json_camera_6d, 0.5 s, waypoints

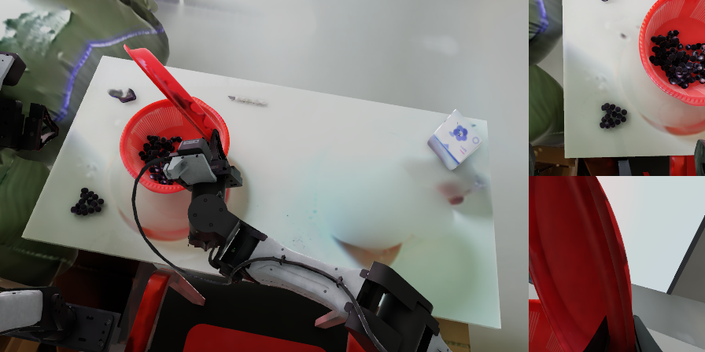R -95 -69 719, -1 -93 37, 96 -11 -27, 12. L -387 -81 640, 8 -1 100, 99 15 -7, 98. Camera 857, 2 -43 -90
{"right": {"position": [-0.095, -0.069, 0.719], "rotation": [-0.294, -0.348, -0.890, 0.956, -0.112, -0.272], "gripper": 0.012}, "left": {"position": [-0.387, -0.081, 0.640], "rotation": [0.153, -0.988, -0.023, 0.985, 0.154, -0.075], "gripper": 0.098}}

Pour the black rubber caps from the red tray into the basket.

{"right": {"position": [-0.097, -0.065, 0.731], "rotation": [-0.317, -0.353, -0.880, 0.949, -0.117, -0.294], "gripper": 0.000}, "left": {"position": [-0.387, -0.081, 0.640], "rotation": [0.153, -0.988, -0.024, 0.985, 0.155, -0.074], "gripper": 0.098}}
